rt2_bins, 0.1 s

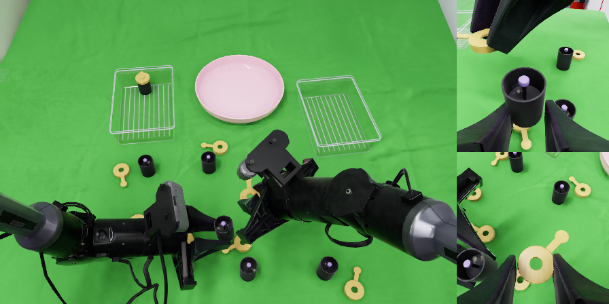R 315 -44 133, 41 54 -74, 79 -61 -1, 32. L 268 2 90, 26 -89 -37, -96 -28 0, 27. Camera 9 -25 688, 57 4 -82, 6 -100 0

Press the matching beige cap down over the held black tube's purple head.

0 121 133 130 125 127 142 208 128 128 128 128 128 128 221
